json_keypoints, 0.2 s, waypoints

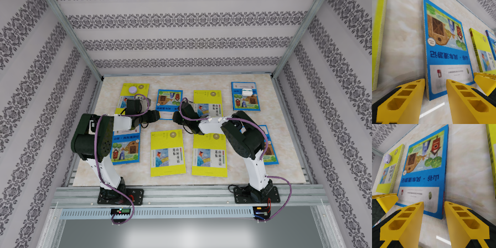R 412 46 24, 63 41 -66, 7 -87 -48, 37. L 423 183 23, 56 -47 -68, -15 -87 48, 37. Camera -102 2 848, 49 1 -87, -1 -100 -1
{"right": {"points": [336.8, -4.1, 102.3, 410.5, 70.4, 37.3, 414.5, 20.8, 9.8]}, "left": {"points": [355.7, 239.4, 104.3, 418.8, 158.1, 36.4, 427.3, 207.4, 9.1]}}

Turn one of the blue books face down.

{"right": {"points": [330.2, 5.3, 84.6, 398.5, 77.7, 11.8, 401.4, 27.1, -13.7]}, "left": {"points": [346.3, 231.3, 89.4, 403.0, 148.5, 17.6, 409.7, 197.3, -10.8]}}
